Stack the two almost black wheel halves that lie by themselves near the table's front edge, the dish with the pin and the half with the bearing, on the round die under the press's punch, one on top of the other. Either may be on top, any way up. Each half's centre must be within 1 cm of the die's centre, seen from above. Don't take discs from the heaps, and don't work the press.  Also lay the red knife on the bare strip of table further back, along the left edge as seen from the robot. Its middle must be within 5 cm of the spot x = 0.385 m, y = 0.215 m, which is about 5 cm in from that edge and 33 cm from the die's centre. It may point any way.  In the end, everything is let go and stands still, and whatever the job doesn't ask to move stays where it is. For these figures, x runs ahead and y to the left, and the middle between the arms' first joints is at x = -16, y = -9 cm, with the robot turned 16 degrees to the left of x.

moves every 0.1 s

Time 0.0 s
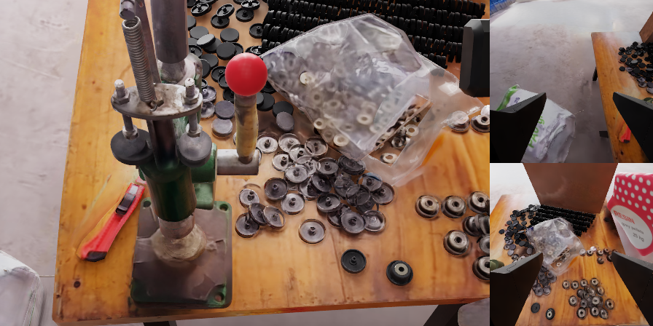C556 R568600351496565576600502504086 L409601343492565575600503508087

L507508498499503500495
L514517497498506500495
L525529493497511500492
L531535492496514500494
L536541490495516501487
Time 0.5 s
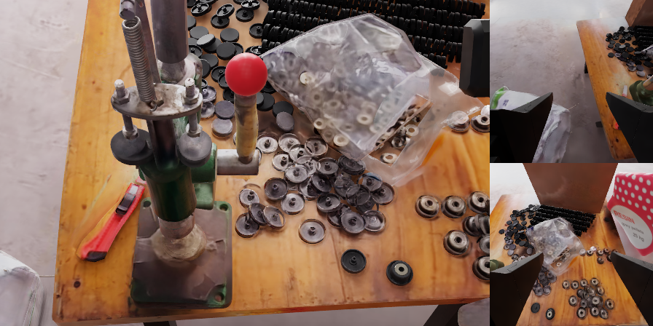C556 R568600351496565576600502504086 L418611340502569573600503495069

L537543490495516500500
L539544490495517500487
L539544490495517500500
L538543491496516500488
L537543493496514500500
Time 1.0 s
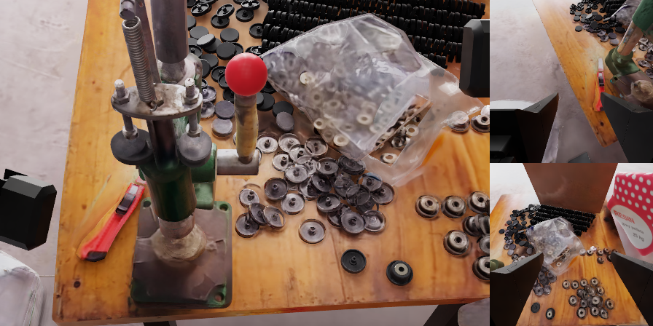C556 R568601350496565576600502504086 L438635335522575562594502465049

L533542498497510500492
L532542502498508500500
L528539507499504500500
L525537510
L519529509
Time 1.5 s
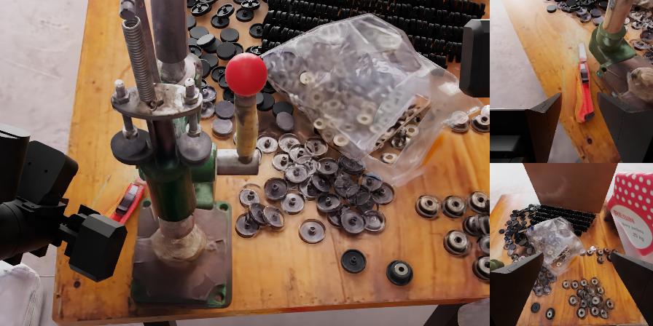C556 R568601350496565576600502504086 L452655337528577558590501456045

L515521507
L507511504
L503503501
hold
hold
hold
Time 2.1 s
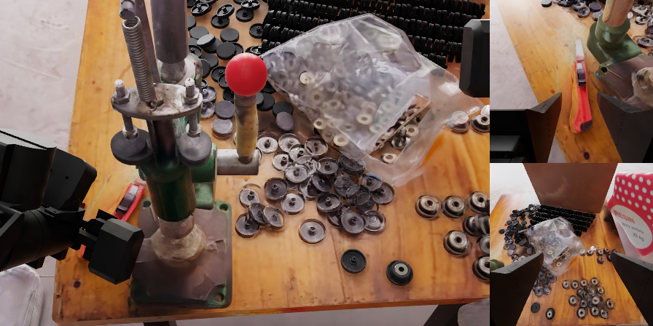C556 R568601350496565576600502504086 L455659338528577558590501456045

L503506507500499500512
L508511514500499500512
L507517513500499500509
L504520509
L501517504
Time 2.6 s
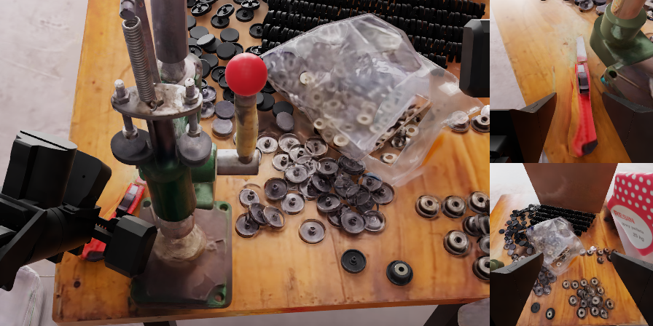C556 R568601350496565576600502504086 L457665342527577558590501457059

L501512501
L500506500
L500502500
hold
hold
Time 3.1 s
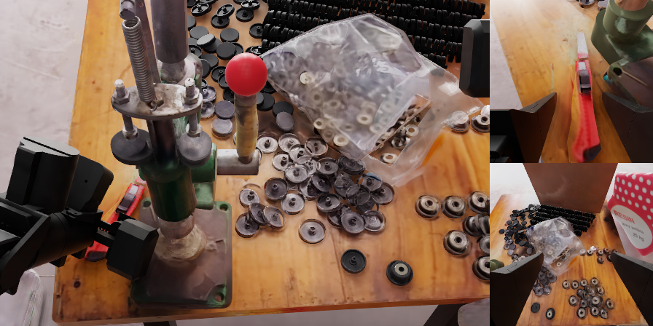C556 R568601350496565576600502504086 L457668343527577558590501457059

L500500500500500500460
L500501500500500500460
L500501500500500500471
L499501500500500501492
L499501500500500501494
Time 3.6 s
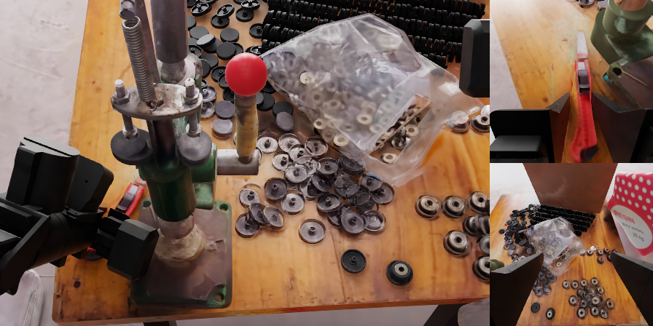C556 R568601350496565576600502504086 L457668343527576558590501457024

L500501500500500500494
L500501500500500500494
L500500500500500500504
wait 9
L494490502500498500500
L488479505500497500500
L484471523500494500500
L483470539500492500500
L487479554501492500500
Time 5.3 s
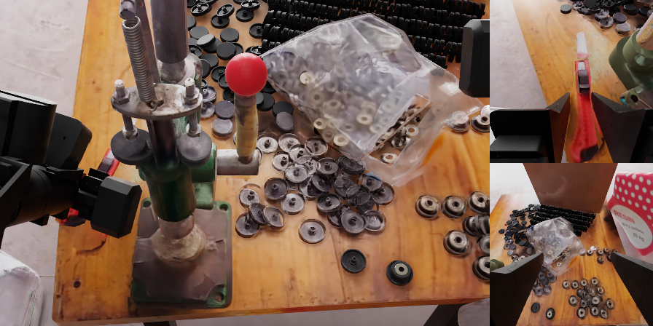C556 R568601350496565576600502504086 L451658353521577560594501465024

L490490562501492500500
L493495565500492500500
L493494566500492500500
L493495565501492500500
L494496564501492500500
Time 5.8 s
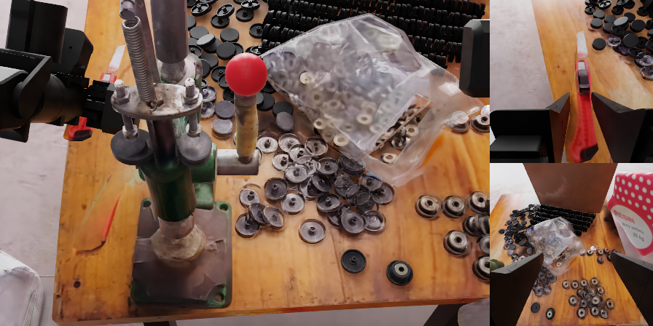C556 R568601350496565576600502504086 L447657385513578562598501478024

L500506554500494500500
L505513546500496500500
L508518534
L508519526
L506515515
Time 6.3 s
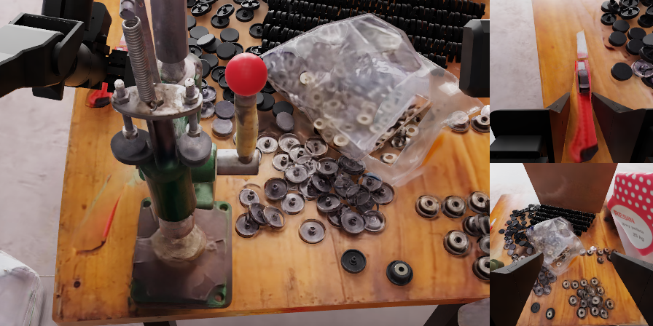C556 R568601350496565576600502504086 L449665403509578562599501483024

L503510506
L500503501
hold
hold
hold
hold
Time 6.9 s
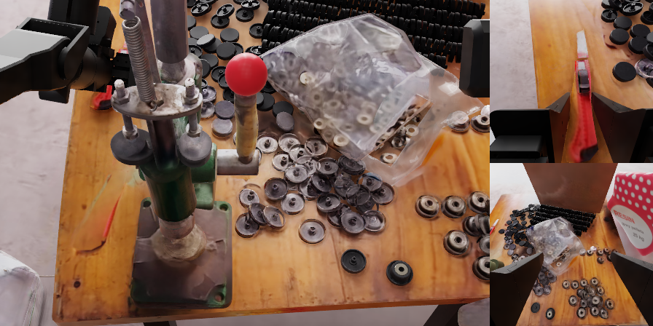C556 R568601350496565576600502504086 L449668404510578562599501483024

L500499500500501500527
L500498501501501500527
L500498501501500500517
hold
hold
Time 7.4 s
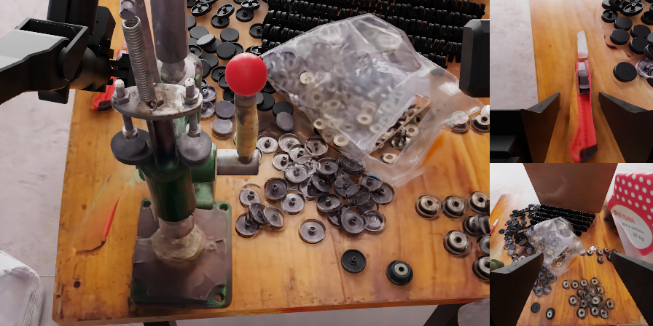C556 R568601350496565576600502504086 L449668404510578562599502483050

hold
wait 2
L498490492
L497481483
L494471469
L493465459501499500500
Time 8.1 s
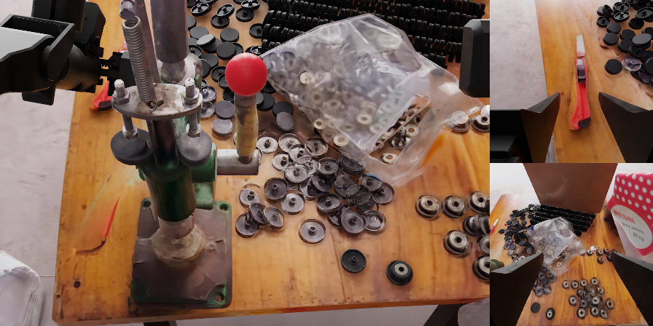C556 R568601350496565576600502504086 L448661398510578562599502483050

L491474447502498499500
L491483440504497499500
L490494436504497499500
L492496436505497499500
L496499435506500499500
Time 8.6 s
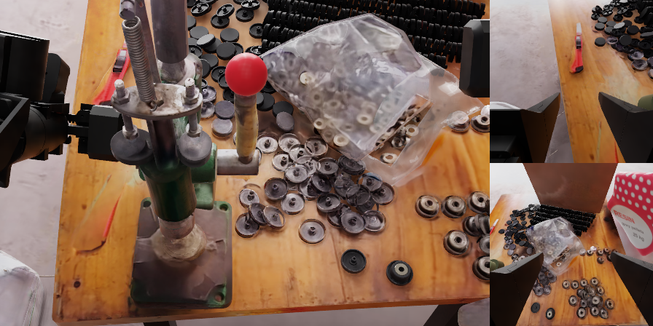C556 R568601350496565576600502504086 L444651366508572569599501487050

L501499435506502499500
L510501436506506499500
L517501437507509498500
L527502442508512498500
L536503447508514498500
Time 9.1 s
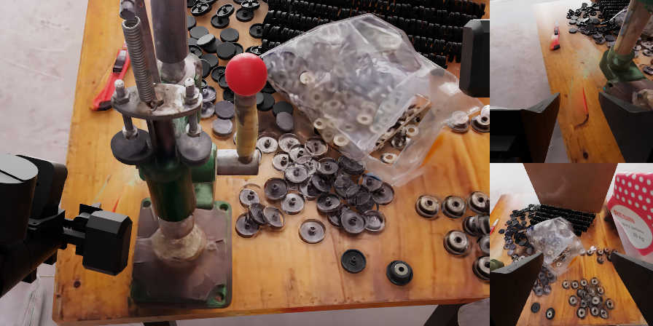C556 R568601350496565576600502504086 L453650335521562575596502472050

L546503456507515497500
L553503464506515497500
L560503474506515497500
L562503480505514497500
L564502484505514497500
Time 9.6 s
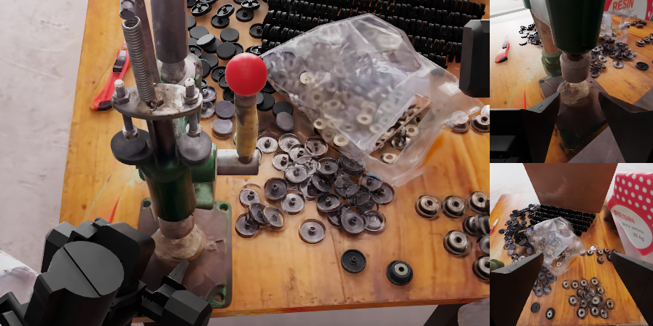C556 R568601350496565575600502504086 L481651321543553573586501449050

L565503485505514497500
L564504489504513497500
L564504491504513498500
L562505497503511499500
L561506501502510499500
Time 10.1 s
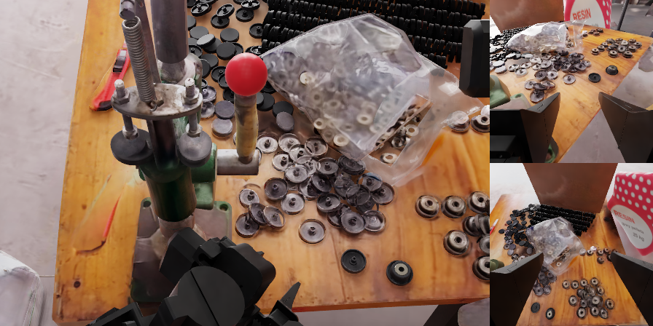C556 R568601350496565575600502504086 L510653317559546566574503433050

L559507507501509499500
L558508509500509499500
L555509510500508500500
L553509509500507500500
L542506507500506500500
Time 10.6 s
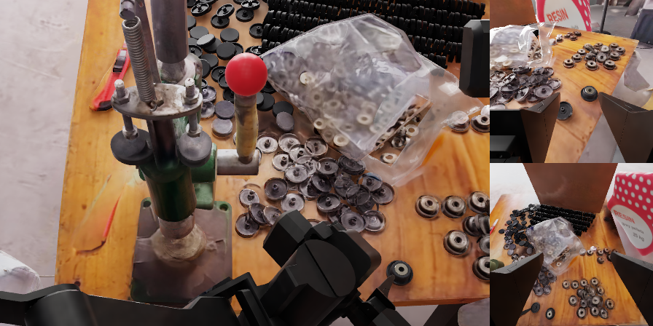C556 R568601350496565575600502504086 L540659323569546557563502422050

L531505505500505500500
L516502503
L505502501
hold
L500502500
L500502500
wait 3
L504507500
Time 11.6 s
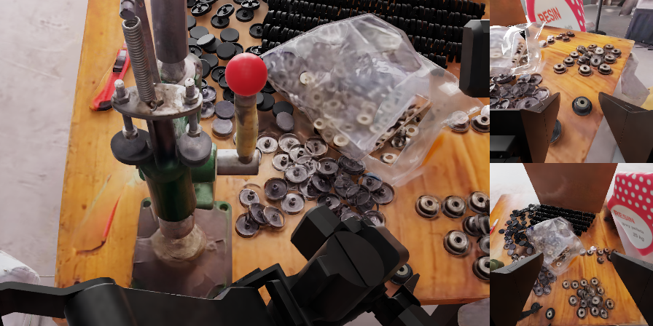C556 R568601350496565575600502504086 L546660324571546554560502420050

L509511501500500501500
L508514501500500501496
L505512501
L502510500
L500507500
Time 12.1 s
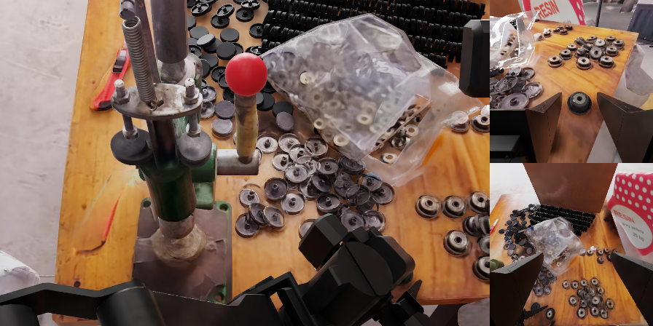C556 R568601350496565575600502504086 L548666324570547554560502420045

L499504501
hold
hold
hold
hold
L500501500500500500477
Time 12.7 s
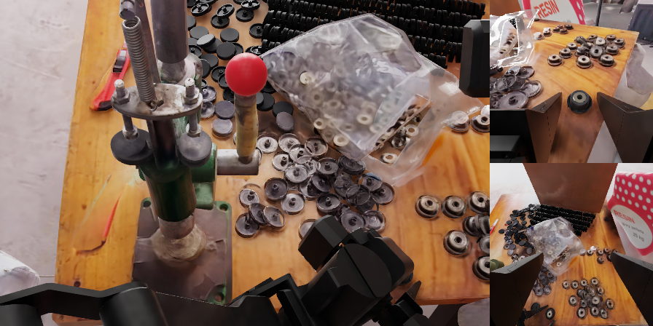C556 R568601350496565575600502504086 L548667324570547554560502420045

L500500500500500500477
L500500500500500500489
L500499500500500500495
L500499500500500500495
L500499500500500500495
L500500500500500500504
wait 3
L495490499
L490479499
